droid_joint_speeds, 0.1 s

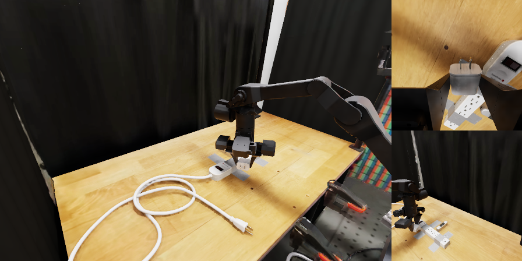R joints 7 141 123 -78 4 -111, 451 44 65, -9 -8 -99, 88 47 -12, 38. Camera 135 536 460, 69 -58 -44, -63 -77 3

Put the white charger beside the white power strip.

[-0.41, -0.06, -0.14, -0.11, 0.03, 0.63, 1.00]
